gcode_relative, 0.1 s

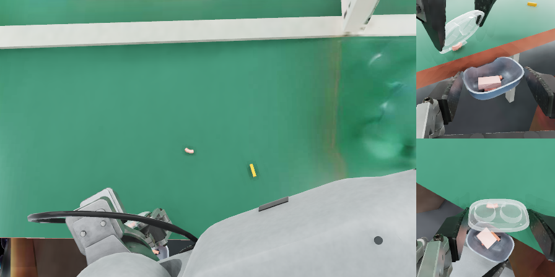R 318 153 23, 27 15 -95, 50 -87 0, 61. L 276 141 -16, 86 -39 -34, -41 -91 0, 62. Camera 284 2 699, 23 7 -97, 1 -100 -7

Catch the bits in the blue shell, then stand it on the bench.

T1 G91 G1 X-0.5 Y0.0 Z-0.5 A0.0 B0.0 C0.0 S44.8
T2 G91 G1 X0.1 Y2.7 Z0.2 A0.0 B0.0 C0.0 S45.3
